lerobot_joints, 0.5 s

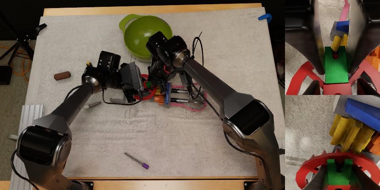R joints 38 123 -105 69 -19 115, 368 44 74, -7 34 -94, -97 -23 -1, 22. L joints -15 101 -59 30 38 52, 360 76 69, 14 -69 -71, -98 -22 2, 36. Camera -33 17 968, 37 6 -93, 0 -100 -7
{"right_j1.pos": 37.5, "right_j2.pos": 123.1, "right_j3.pos": -105.0, "right_j4.pos": 68.8, "right_j5.pos": -18.6, "right_j6.pos": 115.3, "right_grip.pos": 22, "left_j1.pos": -15.2, "left_j2.pos": 100.8, "left_j3.pos": -59.3, "left_j4.pos": 29.9, "left_j5.pos": 38.1, "left_j6.pos": 51.8, "left_grip.pos": 36}

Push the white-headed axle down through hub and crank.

{"right_j1.pos": 36.8, "right_j2.pos": 122.8, "right_j3.pos": -104.5, "right_j4.pos": 68.5, "right_j5.pos": -18.7, "right_j6.pos": 115.0, "right_grip.pos": 0, "left_j1.pos": -7.1, "left_j2.pos": 93.3, "left_j3.pos": -58.3, "left_j4.pos": 40.6, "left_j5.pos": 39.0, "left_j6.pos": 60.4, "left_grip.pos": 35}
